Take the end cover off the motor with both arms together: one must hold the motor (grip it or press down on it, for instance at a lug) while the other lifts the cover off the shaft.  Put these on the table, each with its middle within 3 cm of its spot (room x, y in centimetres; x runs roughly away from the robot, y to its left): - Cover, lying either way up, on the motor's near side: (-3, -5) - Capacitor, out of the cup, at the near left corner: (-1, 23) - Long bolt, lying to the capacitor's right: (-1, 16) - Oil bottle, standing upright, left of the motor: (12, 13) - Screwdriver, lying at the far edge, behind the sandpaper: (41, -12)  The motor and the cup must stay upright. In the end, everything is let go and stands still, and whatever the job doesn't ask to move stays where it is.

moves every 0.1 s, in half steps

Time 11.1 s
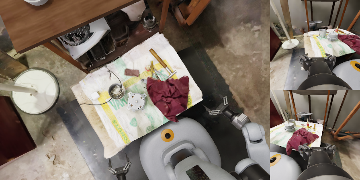C587 R616781257441557557569498573102e686744128 L476786167476560576596501529102e564750055

R477500498500498500493 L505500526500510500500
R451500494499496498493 L511500551500518500500
R410496489500492500483e527512547 L516498576502528499500e386510484
R385494487498488501486e529522569 L520500590502534499500e363510491
R366496477496484499478 L518504592500536500500
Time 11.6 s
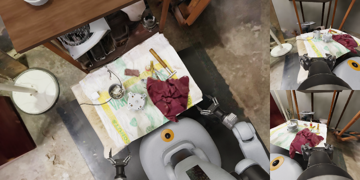C587 R599782256440559554566498575083e690746139 L479786182493559580600501508102e543752054

R362492480500486500484 L521502594501534498500
R361500466499484498477e585468705 L519500594501534498500
R364508461497484497484e548480723 L519500594499534498500e355500545
R366508461497482497477 L517500595500534500500e355490553
R367504465499482498484 L516502591500534500500
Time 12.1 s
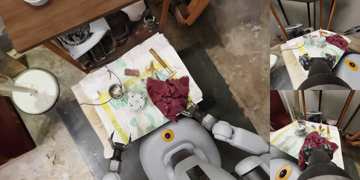C587 R571782251437561548560499580054e702744181 L484785204515559580598500481102e512754063

R367504465499484498477e427530677 L518502592502536499500
R369506464499484498484e406532661 L514500593502534499500
R369506464500484500477 L516504593500534500500e398488601
R370508462500486500484 L521506594500534500500e411488610
R375510458499488498480e376532593 L525512580500532500500
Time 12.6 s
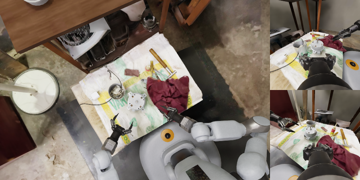C587 R537786240433564538550500587018e676755215 L491786228542557571586500449102e486753088

R380510459499488498487e376522578 L529516571500530500500
R405508469500490500484 L532520560500526500500
R428508478500492500491 L533522553500524500500
R464506489 L520514530499514498500
R487502497e483494515 L503506512
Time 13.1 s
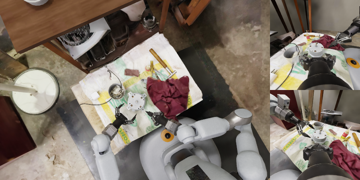C587 R519788234431564534544500590000e657760225 L498789240554557562575500434102e481755106

Re497490513
hold
hold
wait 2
R491514506 L514508513
R482526511 L526516526
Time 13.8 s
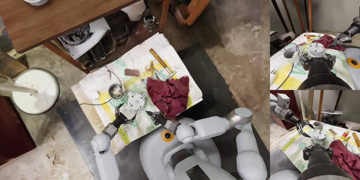C587 R518790235431564534544500590000e657758227 L499790242554557562575500434102e481756108

R476534512e480484528 L531516531
R476534512e479476537 L526514528
R486526510 L518508522
R495520505 L515506517
R498514501e495478526 L510502516
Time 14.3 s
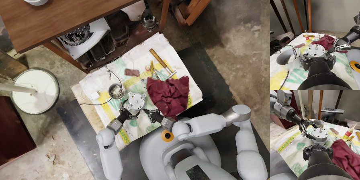C587 R515796237431564534544501590000e654755231 L504793247555557562575500434102e483758113

R498514499e492472533 L511502518
R501512502 L507500511500500500460
R502514499 L503500503500500500460
R502514499 L501500502500500500460
R504512499e497488511
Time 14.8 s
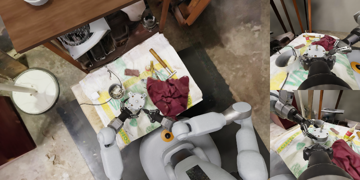C587 R514797237430563534544500590000e653752235 L505793249555557561575500434102e483759114

R506512498e494482518 L503496503
R506512498 L503492503
R506512498 L505490505
R506512498 L506486507
R506512498e492482519 L505482505e490490501
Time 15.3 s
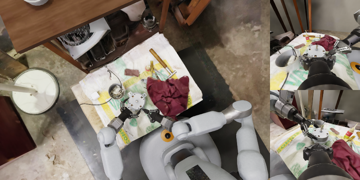C587 R514797237430563534544501590000e652749238 L505792249554558561575499434101e483758115

R505512497e492478523 L505478505e489490499
R505512497 L505476505
R505512497 L505472505
R506512498 L505468505
R506512498e495486512 L503464505
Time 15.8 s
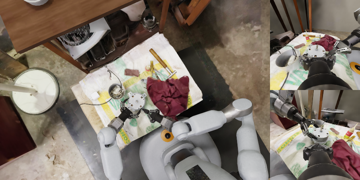C587 R514797237430563534544500590000e651747240 L505792249554559561576499434101e482757114

R506512498e493484514 L503458505
R506510500 L502458506
R506512498 L498458501
R506512498 L498450501
R506512498 L497430503e476474502
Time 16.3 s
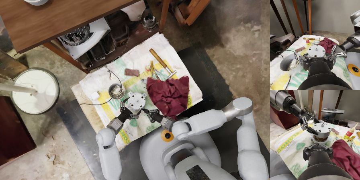C587 R514797237430563534544500590000e651744242 L506781249555557561575499434101e479755115

R506512498e494490510 L498422501e472470503
R506512498e495488512 L500430494
R506512498 L507438488
R516492498 L512462474
R525470500 L518480466
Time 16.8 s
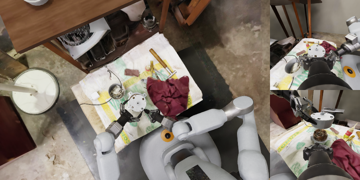C587 R515797237431564534544500590000e650742244 L507768247555557561575500434101e475750114

R536458509 L514496476e492484469
R535452516 L506498490e485480483
R523470510
R504482501
R495490497
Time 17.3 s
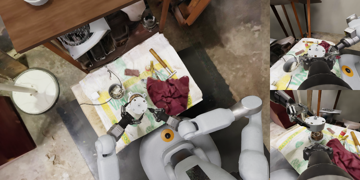C587 R522791239432565534545500590000e658737244 L508768243555557561575499434101e474748110

R495492497 L499496502
R496492499
R496492499
R496492499
R496492499
R495492497
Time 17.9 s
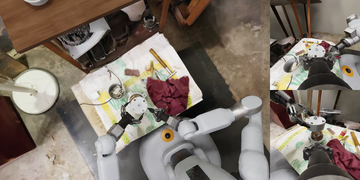C587 R522791239432565534544500590000e658737244 L508767244555557561575500434101e474748110

R497494497
hold
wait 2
R518492512502500499514 L514500474
R537486523502498501507 L526500450
R568476544502496501509 L545500414
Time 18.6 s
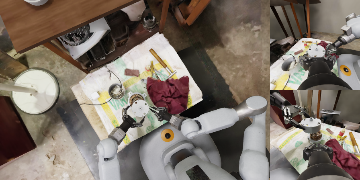C587 R527789242431564533543500590007e664733244 L511767237554557562575500434101e475746102

R585470556 L558498392e508460382
R592468573502498501511 L564518382e513442368
R587468578503496503509 L562538382
R579474595503498503514 L546584417
R566478602502498501510 L528616451
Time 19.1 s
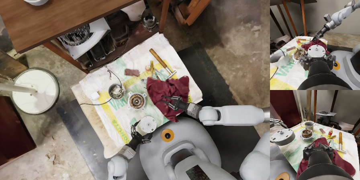C587 R545783256428563529539501592020e687715237 L523774215554556562575502434101e479737077

R550486594504500501510 L513634478
R534490580504500501505 L505632488
R515498542 L501602496
R508498523 L501576496
L499548498
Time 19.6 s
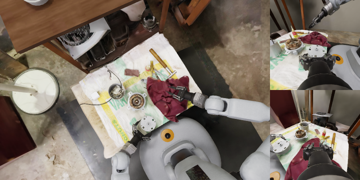C587 R552781270427562530538500593029e692709234 L525800213555557562575500434101e485744076

L499534498
L498516499498498501514
L500508500
L500502500
hold
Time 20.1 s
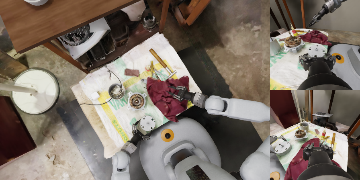C587 R552781271427562530538500593029e693709234 L524804212554557562575500434102e486745076

hold
L499506496
L499510496
L494512491
L491512488
L493510489
L496506493
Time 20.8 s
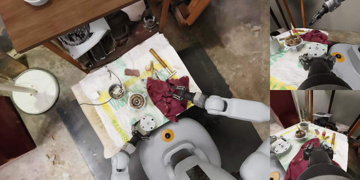C587 R552781271427562530538500593029e692709234 L523806211554557562575500434102e486744076

L499504496
L499504496
L499504496
L499504496
L499502496
L499502496
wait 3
R490500523500500500507 L488486487497500505500
R482500548500500500507 L479470475494500508500
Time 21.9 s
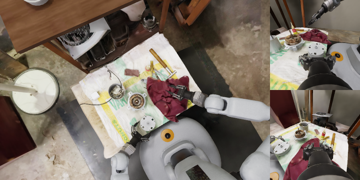C587 R551781273427562529537500593032e691709235 L522804209553559561575500434102e484742075

R472498574500502500513 L475432478489498513500
R467496585500502500510 L483408482485498514500
R463496588500502500515 L470392510484498519495
R464498590502502499510 L453398533483498523495
R458508577502500501514 L431420568485498523487
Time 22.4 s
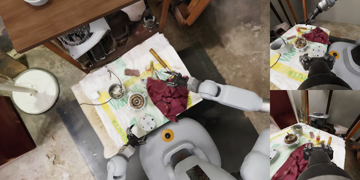C587 R543781293427562530538499593052e681714242 L513784210542575552577500436097e474730080

R456518568501500502510 L422448587485498521489
R455530547498500501512 L396472592479496524483e395310643
R457536532499502498508 L374470602474492528488e413288664
R473526513499500498505 L343470620469488533483e432262690
R490512503 L318470635467486540489e455252713
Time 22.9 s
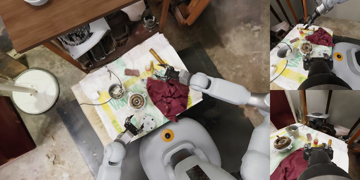C587 R534786302427562530538500593065e671719247 L509779225540581543575498434074e460710106

L293474648463484547484e482252730
L272474655464482553489e511266739
L271478658467482554484e542306731
L299482646473484548489e564368704
L372490604485490531488
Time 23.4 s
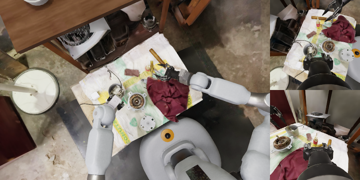C587 R534786302427562530538500593065e671719247 L476778256513596524579505439053e463678150

L433516561488494516493
L464512530494496508495
Re499490504 L487504512
Re499490504 L492500500e502490501
L496502499e503490503
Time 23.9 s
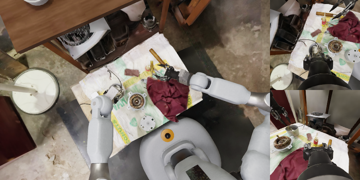C587 R534786301427562530537500593065e670718248 L470780261508598521580506440047e468677160

L494500502
hold
hold
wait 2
R483514505 L502516506503496503500
R465528509 L505536511503492505500
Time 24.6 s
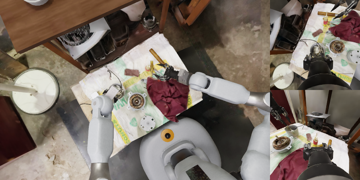C587 R532787302427561530538500593065e669718248 L469781263505597523581509442047e468677161

R461534508 L512554507501494504500
R471532508 L512556507501496504500e510510522
R478528510 L508552508e515504527
R478526510 L502550506
R477526508 L495542505
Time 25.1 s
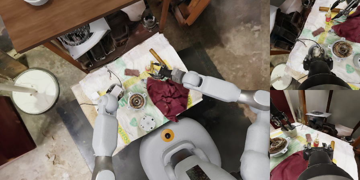C587 R524793305427561530538500593065e661722251 L471793266502597524582512444047e470681166

R475526507 L499538504
R485518504500500500460 L499530504e516494523
R496510499500500500460 L501528504e519488526
R502506499500500500460 L492514500499500502460
R502506499499500498463 L493504498500498500460
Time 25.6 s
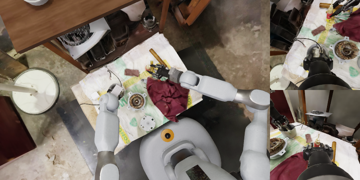C587 R522795306427561530538500593036e658724251 L471799267503597523583511445031e473681170

R502506499499500498464 L498500501500500500464
R502506499499500498464 L500500500500500500475
R502506499500500500464 L500500500500500500475
R502506499 L499500498500500500475
R502478499
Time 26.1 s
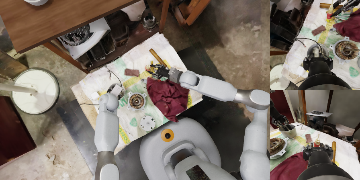C587 R522795305427561530538500593036e658723251 L471799267503597524583511445026e473680170

R502448499
R499408502 L500470500
R495386503 L500440500e512444499
R495394503 L499412502e517424495
R493408504 L496402499
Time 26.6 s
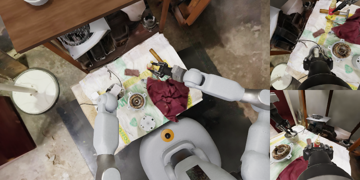C587 R522778305427562530538500592036e661717252 L471789267503597524583511445026e475673169

R496448501 L498410499
R497476503e500472508 L500420500
Re498478507 L499456496e514464496
L498484499e511480501
L498504494
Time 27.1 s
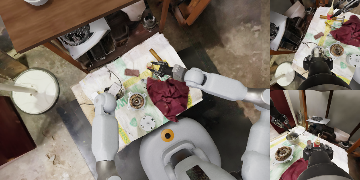C587 R522771305427561530538500593036e661713253 L471774267503597524583511445026e477662166

L499502498
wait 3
R487486481500498500490 L496500470
R471474462500496500490 L493498442
R446458427500490500490 L484498401500498500490
R430450407500488500490 L486500377500496500490e474452403
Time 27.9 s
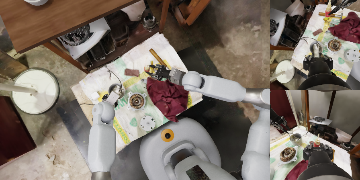C587 R516767297427562528536499593036e658712254 L468774254502597525583512446026e472659155

R420456393501486502490e455484518 L487510363e479456396
R419466389501486502490e447482518 L488518360498498499490
R423484388500488500490 L486528359
R420492387500486500490 L489532364498498499490
R421500382500486500490 L491536366498496499490e492492399
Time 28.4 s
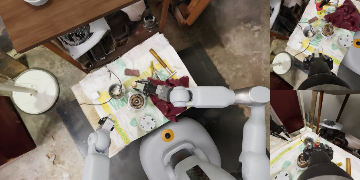C587 R497761272424561522527499596036e644711258 L463779220501597524585512448026e467654128

R422504384498488501490 L491536366e498492399
R423506382498486501490e417492507 L487536363500498500490
R424504384498486501490e413482506 L487536365499496498490
R425500389501488498490 L495558396
R423500388500488500490 L500578428e491528473
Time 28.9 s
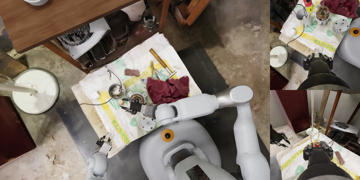C587 R478761245422561514517499598036e624711259 L459790191501597524586512450026e466657105

R426520391500486500490 L502574462e487524507
R432542398500488500490e411506482 L503562481
R455586431499494498490e435520482 L501542498
R475616461 L502530499
R494626487 L501516502500498500520
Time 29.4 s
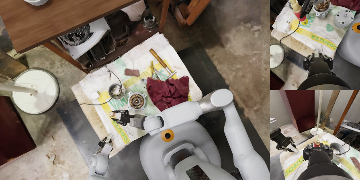C587 R466776229421561510512499599036e608717255 L459802188501597524586511450026e463662108

R503618489 L500506500500498500520
R504584493 L499502498500500500517
R504558493 L499500498500500500506e503490510
R500534492e501526489 Le503490512
R500528494e504526491
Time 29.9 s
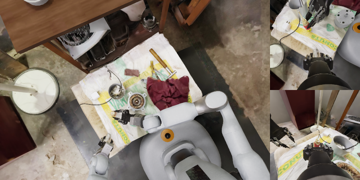C587 R466792228422562510512499599036e607724252 L459802187501597524586511450044e463661110

R500516492498498501526
R498506492498498501526
R500506494498500499524
R501504496500500500508
R500502494
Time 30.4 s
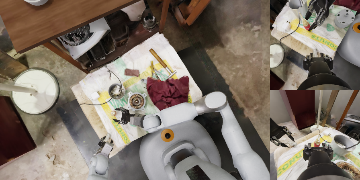C587 R466793228422561510512499599061e607726251 L459802187501597524586511451044e463661110

R500502494
R500504494
R500504494
R500504494
R500504494
R500504494
R501502496
hold
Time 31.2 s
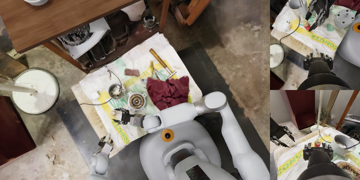C587 R466794228422561510511499599061e607726251 L459802188501597524586511451044e463661109

hold
R515478496498508499500
R532454496497518497500
R545430498496526499500 L500480500502482499500
R550422503494530502500 L500460500506464498500
R559422534494536500500 L503448503508456498500
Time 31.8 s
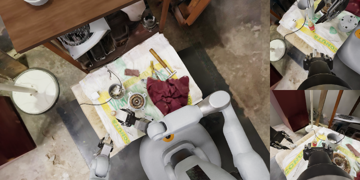C587 R475783230426563523530501596061e611727252 L459799187498597525592511463044e464661105

R564424562494540500500 L507448502508456498500e515486457
R569434587496544499493 L517458508508456498500e513482478
R571444595496544499493 L522470505506456498500
R572466601496544499492e533512500 L539488506505458497500
R576484606496546499495e534518497 L549498514508458498500e496494524
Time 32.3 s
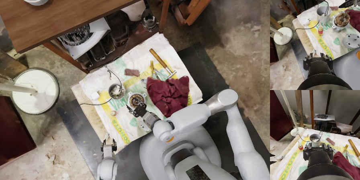C587 R495770254443566548567503574053e619727254 L463790189487595529599510509044e465661098

R581508603491546498494 L557506514507458496495e494484549
R579514605493544498495 L558510509505458497495
R580522609495546495493 L559512511505458497493
R579530605495546495495 L561512513505460497500
R576548600493546498494 L562512515506458498495
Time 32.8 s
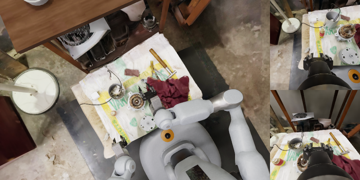C587 R514775279467570563590505542044e625730253 L476792193477593527587507550037e463661111

R575562598493548498500 L561512513505458497500
R571576589495548495494 L564512514505460497495e483540569
R565582580495544495495 L560512515507458496500e482552567
R549574560495534495495e484506496 L562514517507460494500
R540558549497528497500e485498500 L557512514505462497500
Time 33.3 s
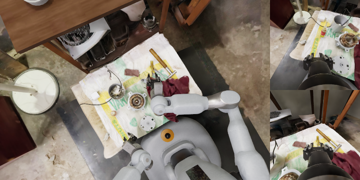C587 R530793298493574567600503507037e624733251 L490794195469593522560501580032e460669128

R517526526499514498500 L534506512504478499500e493544535
R505508511 L514502507e490534501
L502502501
hold
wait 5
R498516517 L493518504500500500492
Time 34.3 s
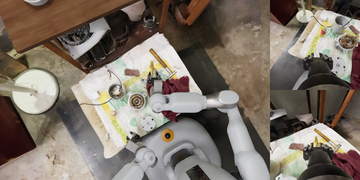C587 R531795301496574567600503503036e623733251 L492795197469593521555500583031e459675133

R499534535500498500500 L487536507500500500492
R505540542499498498494 L483546505498500501490e488552495
R508540537499500496494 L485544504498500501493e486558487
R506532530499500498495 L490534503
R504528522e493492504 L495522503
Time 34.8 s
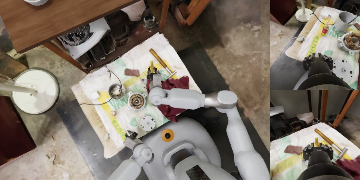C587 R530803309495575566600503505030e622734251 L489804198468593521556500583020e457684132

R504526522e493490504 L495516503
R504520524 L495516503e496524491
R502512514502502499470 L496512501500500500480e495522489
R501506504500502500470 L498512494499498498480
R500500500500500500480 L500500500500500500489
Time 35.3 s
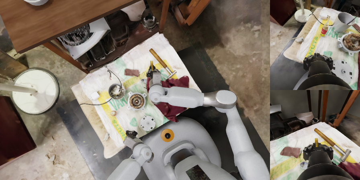C587 R530806313495574567600502505014e621733251 L489804200468592522556499583003e457686132

R500500500500500500486 L500500500
R500500500500500500486 L499506498
R500500500500500500486 L499504498
hold
hold
R497486505 L502482499499498498497
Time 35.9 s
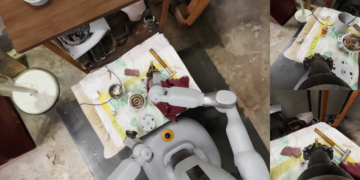C587 R530806312495574567600502505014e621733251 L488804200468592522556500583003e457686132

R494470510 L502466499
R489458511 L501470504
R484456508 L502488501e496514485
R486472504 Le496518486
R495486503
